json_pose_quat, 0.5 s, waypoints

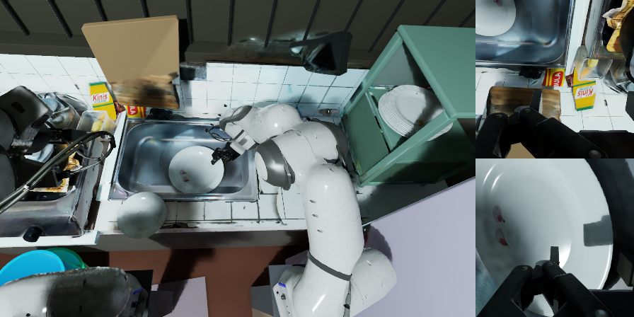R 541 -22 30, -20 53 -82, 26 -78 -57, 63. L 352 369 516, 51 2 -86, -3 100 1, 88. Camera 1 -3 1054, 48 -10 -87, -4 -100 9
{"right": {"position": [0.541, -0.022, 0.030], "rotation": [0.294, -0.941, -0.159, 0.059], "gripper": 0.063}, "left": {"position": [0.352, 0.369, 0.516], "rotation": [0.267, -0.012, 0.964, 0.007], "gripper": 0.088}}

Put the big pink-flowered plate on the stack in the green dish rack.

{"right": {"position": [0.546, -0.019, 0.024], "rotation": [0.299, -0.938, -0.166, 0.051], "gripper": 0.062}}
